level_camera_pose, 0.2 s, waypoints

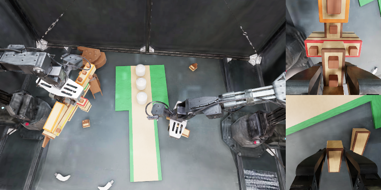R 143 812 241, -13 99 0, 31 4 95, 31. L -255 632 280, 0 100 -3, 93 -1 -37, 31. Camera 867, 1 90 44, 100 -1 0
R536703310487599500531504595031 L436658320500600497593499463031

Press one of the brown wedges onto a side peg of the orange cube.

R535698310467595500527509596000 L442656319501600498584498446000
